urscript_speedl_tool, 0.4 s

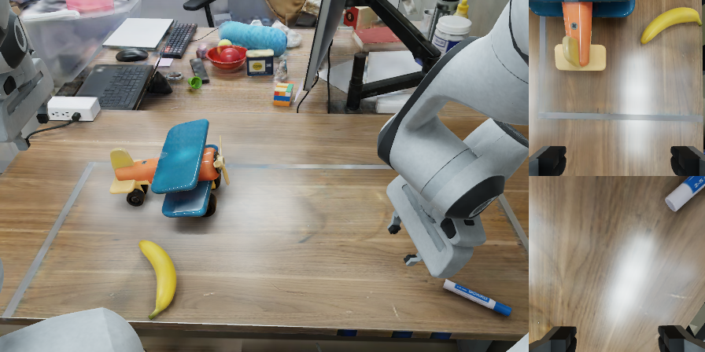R 259 632 557, -37 93 5, 24 15 -96, 58. L -444 482 712, 3 100 -1, -3 0 -100, 77. Camera 736, 0 64 77, 100 0 0

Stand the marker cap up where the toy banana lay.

speedl(in_tool([0.122, 0.061, -0.052, 0.18, -0.05, 0.62]), a=5) # right
rq_move(63) # right
speedl(in_tool([0.000, 0.000, 0.000, 0.00, 0.00, 0.00]), a=5) # left
rq_move(0) # left
